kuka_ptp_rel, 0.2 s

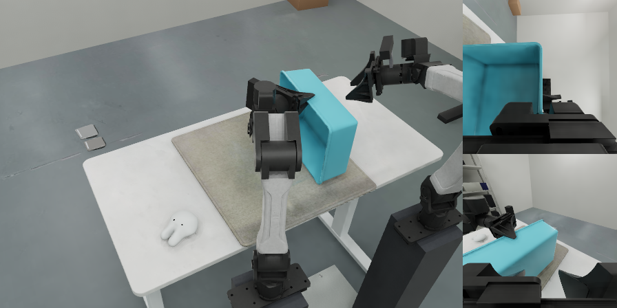R joints -13 78 60 -14 -53 -27, 376 -210 220, 67 67 -32, 70 -71 -1, 74. L joints -23 106 62 40 42 -86, 385 -71 231, 43 -90 -5, 0 -6 100, 5. Camera -437 547 960, 66 -29 -69, -40 -91 0

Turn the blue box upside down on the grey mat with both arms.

R: PTP_REL {A1 -0.30, A2 0.38, A3 -0.03, A4 0.23, A5 -0.89, A6 -0.40}
L: PTP_REL {A1 0.00, A2 0.76, A3 -0.82, A4 2.14, A5 0.10, A6 -0.52}
L: GRIP(0.0)
